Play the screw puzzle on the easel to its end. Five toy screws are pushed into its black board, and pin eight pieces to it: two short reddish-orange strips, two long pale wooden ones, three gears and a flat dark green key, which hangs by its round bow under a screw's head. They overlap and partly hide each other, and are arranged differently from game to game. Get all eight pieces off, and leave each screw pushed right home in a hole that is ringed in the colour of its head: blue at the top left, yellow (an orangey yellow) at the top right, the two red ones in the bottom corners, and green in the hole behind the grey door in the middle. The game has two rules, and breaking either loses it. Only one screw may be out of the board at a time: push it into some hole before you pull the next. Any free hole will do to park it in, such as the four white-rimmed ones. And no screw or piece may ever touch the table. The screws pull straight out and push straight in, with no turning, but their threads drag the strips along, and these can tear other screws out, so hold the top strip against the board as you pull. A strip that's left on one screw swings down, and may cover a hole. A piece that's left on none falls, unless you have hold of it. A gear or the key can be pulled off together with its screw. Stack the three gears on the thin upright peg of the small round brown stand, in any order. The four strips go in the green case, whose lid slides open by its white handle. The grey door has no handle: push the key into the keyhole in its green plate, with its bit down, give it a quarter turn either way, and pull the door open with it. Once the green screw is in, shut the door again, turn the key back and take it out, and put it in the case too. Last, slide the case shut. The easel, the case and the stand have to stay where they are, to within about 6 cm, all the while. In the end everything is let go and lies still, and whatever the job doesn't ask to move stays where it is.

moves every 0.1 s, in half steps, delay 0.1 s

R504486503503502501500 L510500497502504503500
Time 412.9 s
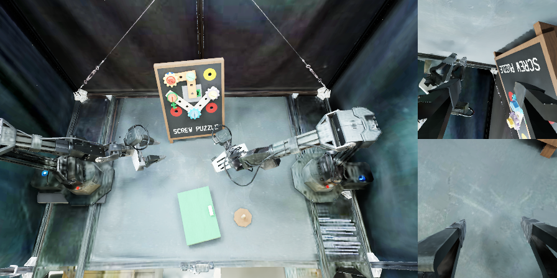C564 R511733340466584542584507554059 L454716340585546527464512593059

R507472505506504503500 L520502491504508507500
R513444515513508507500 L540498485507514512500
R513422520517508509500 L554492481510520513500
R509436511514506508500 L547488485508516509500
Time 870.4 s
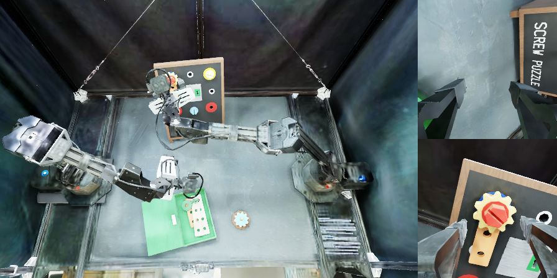C564 R465669386482524595593472525058 L468714322518579559511439578048

R505490504 L501474550532514537500
R504490503 L501472550532514537500
R504492503 L501472550534516536500
R504490503 L500472548535516538500
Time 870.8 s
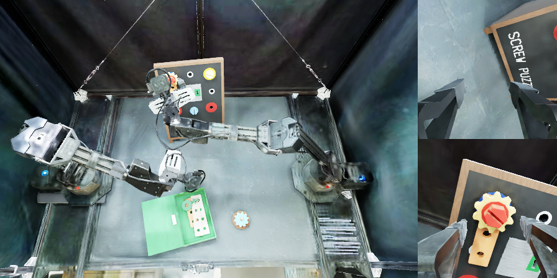C564 R466669386482524595593472525058 L466710331504573568531435569048

R504490503 L501472550535516538500
R504488503 L502470549534516536500
R503492501 L505468550534516536500
R503492501 L504466548534516536500
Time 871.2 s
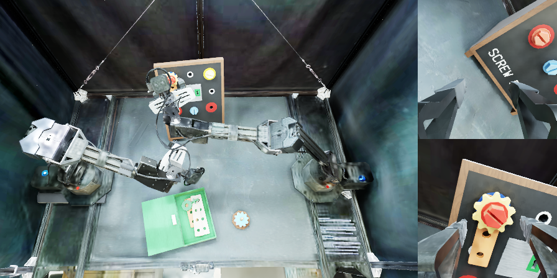C564 R466669386482524595593472525058 L464707339492564577551436558048

R503492501 L508464546535518538500
R503492501 L511462544535518538500
R503492501 L513458543535518538500
R503494501 L516456541535516538500
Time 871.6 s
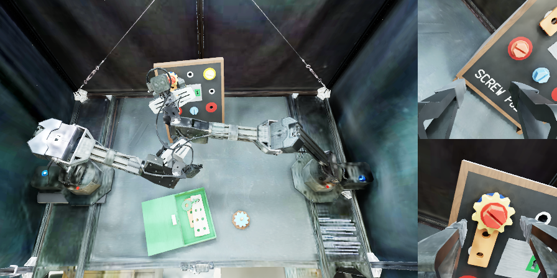C564 R466669387482524595593472525058 L463703348484550585569444546048

L518456540535516538500
L523452537534518536500
L521452538535518538500
L522454536535518538500
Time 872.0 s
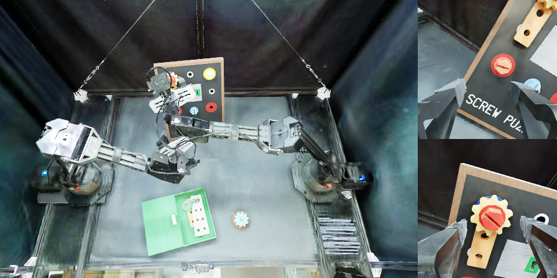C564 R466668387482524595593472525058 L463697356479535591583457535048

L521456537534518540500
R497500490499498498500 L521456534534520540500
R498496485500496496500 L522456531535520542500
R498496480500494491500 L520458532535520542500
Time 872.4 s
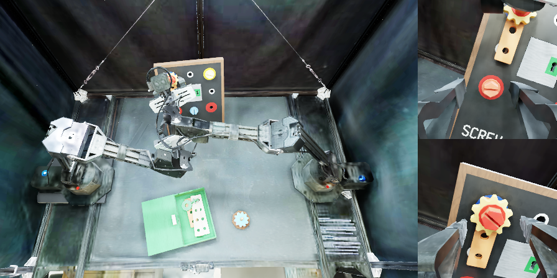C564 R466668387482524595593472525058 L464691364479519596593474526048

R497494479500492488500 L522462531535520542500
R497502486501492486500 L520472532533520539500
R495504491501492486500 L519482526528520534500
R497504495500494488500 L519488517524518526500
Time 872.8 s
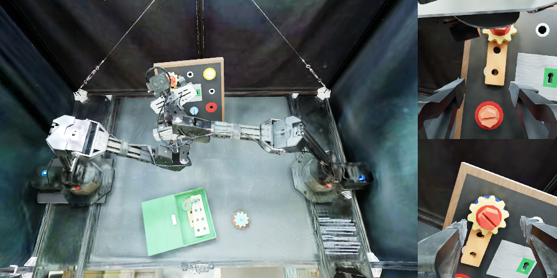C564 R467667386481524595590465527058 L465686372482502598598493518048

R496512500500496491500 L519494510520516519500
R494516501499498494500 L523500503518516515500
R493522504 L520502503515514515500
R492524507 L520500498514514513500
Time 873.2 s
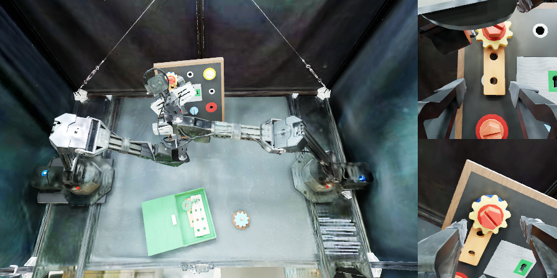C564 R466667386480525595587461529058 L464686377484496599599500516048

R493522504 L520500495512514509500
R492524502 L522500494511514508500
R492522498 L520500491510514506500
R493520499 L522500486510514506500
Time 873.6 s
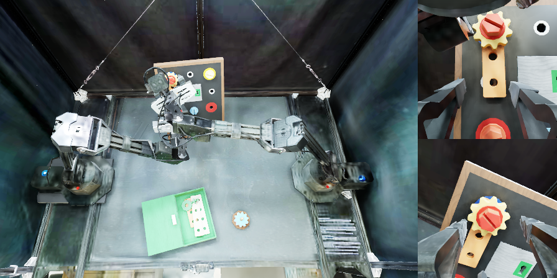C564 R466667387480525595587461529058 L464687380485494599599503515048

R491516496 L522496483510512506500
R492512493499498498500 L523492480511512503500
R491514491 L523492480511512503500
R490516494 L523492480511512503500
R494514497 L524492482511512503500
R493514495 L524492482511514503500
R493516495 L524490482511514503500
R493516495 L524492482511514503500
R493516495 L521494481509512504500
R493514495 L522492483511512503500
R493516495 L524490482511512503500
R493516495 L524492482511514503500
R493514495 L522492483511512503500
R493514495 L524492482509512504500
R492514493 L524492482509512504500
R493514495 L524490482511512503500
R493518495 L521492481511512503500
R493514495 L524492482511514503500
R493514495 L522490483511512503500
R493516495 L524492482511514503500
R493516495 L524492482511514503500
R493516495 L524492482511514503500
R493516495 L524490482511512503500
R493514495 L522492483509512504500
R493516495 L521494481509512504500
R493516495 L524494482509512504500
R493516495 L524492482510514501500
R493518499 L527490483512514500500
R492526502 L531490485513514502500
R491530505 L533490486513514499500
R492534507 L534488488515514498500
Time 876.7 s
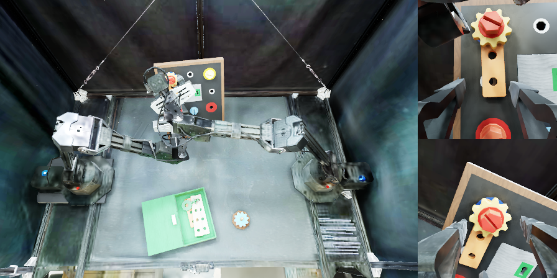C564 R466667387479525594587461530058 L464687380486494599599503515048

R495538512498502497500 L534488488515514498500
R496536514 L532490487513514499500
R497532515 L528492484512514500500
R496524509 L527490483512514500500
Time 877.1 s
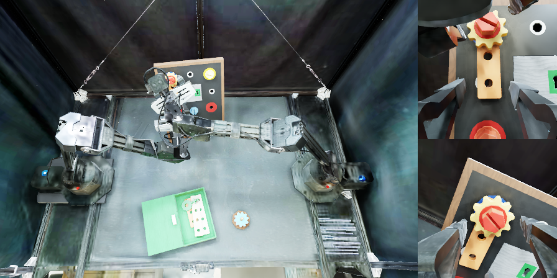C564 R466669388479525594587461530058 L466687381486492599599502514048

R496526505 L527490483512512500500
R494522510 L524492482510512501500
R492522514 L524492482510512501500
R492522511 L524490482510512501500
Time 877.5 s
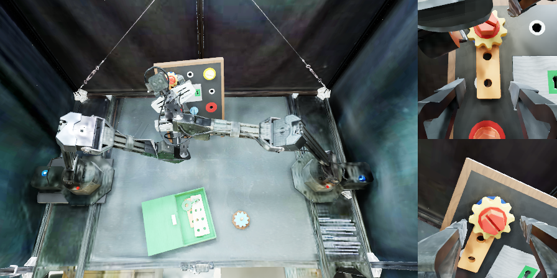C564 R466670389479525594587461530058 L466687381486492599599502514048

R491520512 L524490482510512501500
R490522510 L525492484510512501500
R491522508 L523494487510512501500
R492518507 L520500491510512501500
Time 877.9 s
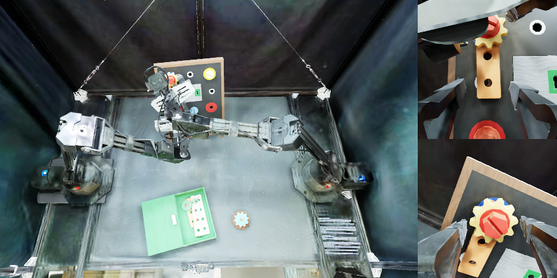C564 R465671391479525595587461529058 L466687381486492599599502514048

R493514504 L521500493511512503500
R495516503 L520500495511512503500
R494514501 L522502494509514504500
R495516503 L521500493509514504500
